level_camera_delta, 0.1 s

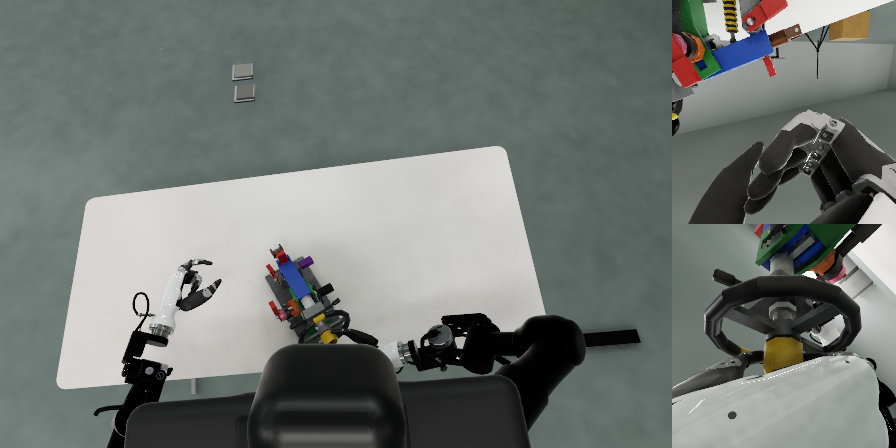R -34 1049 195, -82 -16 55, -50 67 -55, 30, tips -36 119 222, -30 166 204, -40 120 159, -60 125 150, -80 130 142. L -299 1015 340, 85 1 53, -53 -4 85, 42, tips 36 115 225, 30 174 207, 41 123 159, 61 128 151, 82 135 145. Camera 1224, -1 91 41, 100 2 0

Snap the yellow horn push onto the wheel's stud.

R501499497500499500470t500500500i500500500m500500500l500500500 L500500500500500500502t500501500i500500500
